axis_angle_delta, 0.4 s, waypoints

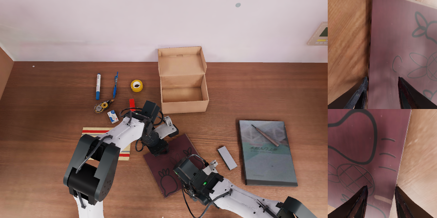R 197 -52 20, 27 18 -95, -78 -53 -33, 37. L 321 43 20, -8 -42 -91, -79 -52 31, 41. Camera 28 17 921, 46 3 -89, 2 -100 -2

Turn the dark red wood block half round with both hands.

right position: 3.8 -1.7 0.8; rotation: -0.04 -0.14 0.99 27.0; gripper: 3.6
left position: -4.9 1.9 0.2; rotation: 0.08 0.23 0.97 27.7; gripper: 4.0
